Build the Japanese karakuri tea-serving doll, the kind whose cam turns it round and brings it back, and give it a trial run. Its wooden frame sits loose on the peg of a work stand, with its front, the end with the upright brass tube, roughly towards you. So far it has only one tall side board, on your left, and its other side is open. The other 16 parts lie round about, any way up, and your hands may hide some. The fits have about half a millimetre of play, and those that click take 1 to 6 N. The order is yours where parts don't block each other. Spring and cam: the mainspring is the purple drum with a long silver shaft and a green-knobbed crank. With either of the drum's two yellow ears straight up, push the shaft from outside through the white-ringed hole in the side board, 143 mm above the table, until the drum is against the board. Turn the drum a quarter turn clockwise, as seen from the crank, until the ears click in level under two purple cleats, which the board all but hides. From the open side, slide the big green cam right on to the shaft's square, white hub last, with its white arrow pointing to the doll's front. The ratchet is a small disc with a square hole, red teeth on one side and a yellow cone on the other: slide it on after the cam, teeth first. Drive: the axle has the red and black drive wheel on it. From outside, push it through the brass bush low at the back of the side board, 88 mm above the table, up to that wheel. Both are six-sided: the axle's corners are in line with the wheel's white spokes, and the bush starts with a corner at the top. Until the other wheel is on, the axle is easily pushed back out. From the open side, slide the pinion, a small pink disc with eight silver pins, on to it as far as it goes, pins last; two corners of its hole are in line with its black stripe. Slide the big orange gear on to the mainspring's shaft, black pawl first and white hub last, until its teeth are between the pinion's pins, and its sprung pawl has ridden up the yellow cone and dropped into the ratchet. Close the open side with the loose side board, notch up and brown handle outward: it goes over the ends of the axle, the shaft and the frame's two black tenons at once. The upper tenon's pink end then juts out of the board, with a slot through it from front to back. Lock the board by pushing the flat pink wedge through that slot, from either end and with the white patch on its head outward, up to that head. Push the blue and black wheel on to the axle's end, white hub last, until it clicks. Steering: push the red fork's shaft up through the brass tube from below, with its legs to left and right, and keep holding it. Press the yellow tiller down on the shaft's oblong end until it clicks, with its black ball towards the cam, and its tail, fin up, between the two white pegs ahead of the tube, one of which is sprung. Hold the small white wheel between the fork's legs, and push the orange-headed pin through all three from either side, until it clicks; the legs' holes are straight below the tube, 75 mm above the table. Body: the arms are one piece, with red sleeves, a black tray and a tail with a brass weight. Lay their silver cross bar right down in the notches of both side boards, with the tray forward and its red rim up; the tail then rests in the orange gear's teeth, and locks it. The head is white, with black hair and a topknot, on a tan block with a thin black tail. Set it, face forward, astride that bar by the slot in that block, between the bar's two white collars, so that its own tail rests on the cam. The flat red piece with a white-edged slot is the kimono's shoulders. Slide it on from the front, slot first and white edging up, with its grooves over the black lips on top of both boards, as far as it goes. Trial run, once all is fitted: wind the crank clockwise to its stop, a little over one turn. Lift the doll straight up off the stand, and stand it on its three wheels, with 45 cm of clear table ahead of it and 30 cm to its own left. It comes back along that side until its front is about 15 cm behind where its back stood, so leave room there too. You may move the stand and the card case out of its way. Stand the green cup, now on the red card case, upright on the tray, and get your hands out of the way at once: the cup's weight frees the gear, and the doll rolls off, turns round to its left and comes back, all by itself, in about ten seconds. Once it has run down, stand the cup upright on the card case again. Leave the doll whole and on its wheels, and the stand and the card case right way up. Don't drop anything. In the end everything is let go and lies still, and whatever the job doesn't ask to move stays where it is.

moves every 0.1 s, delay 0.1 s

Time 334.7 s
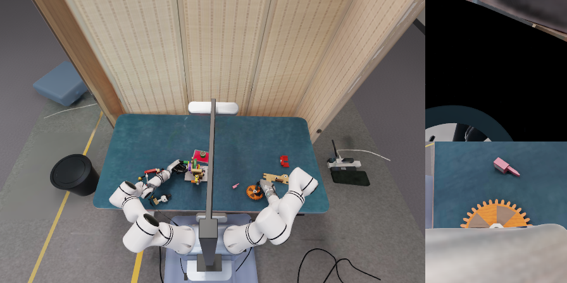C557 R573823361429571502522520595020e603714332 L472808392596474504505533594000e411733327

R500502497
R500502497
R500502497
R500502497
R500489497 L488496499501500500500
R499477497 L475492498502500500500
R497473501499502504490 L468484497506499503500
R495476502498504507490 L470477495509498504500
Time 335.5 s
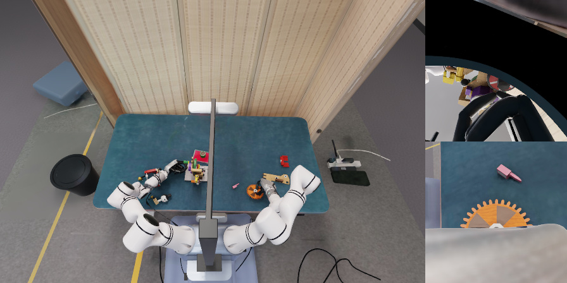C557 R572816360428569502523522595020e604709331 L466805390597475501506529596000e408731326

R492481504498504509490 L482468493510498503500
R489486505498504511490 L490465492510499504500
R493491503499504509490 L495471494507499502500
R493492505498505510490 L502474497508499504500
R490491508497507514490 L511472497511500507500
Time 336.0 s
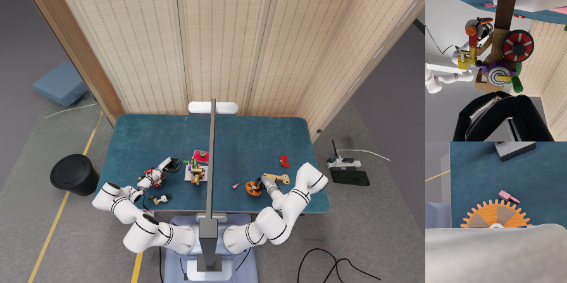C557 R568809362417555506527530591020e607701329 L463791386599483497505512599000e399722322

R493494506499504510490 L509479499507500503500
R494495505499504509490 L513485504507499503500
R491492507498506513490 L522486506511499507500
R493493506499504510490 L522485504508500502500
R492494506498504511490 L509493502
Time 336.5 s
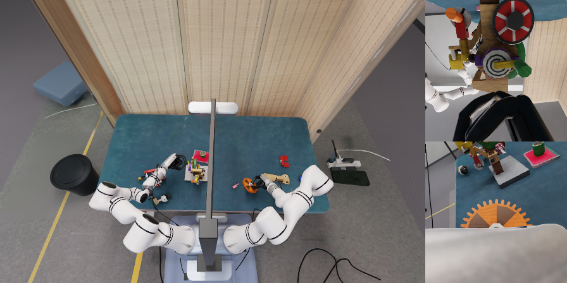C557 R564806366408537513528539588020e610700325 L473781387600492494505494600000e397719321

R487492509497507515490
R481491511498507516490 L499500502
R475491511498507516490 L499500502
R470493510498507516490 L498501501
R468493511498507515490
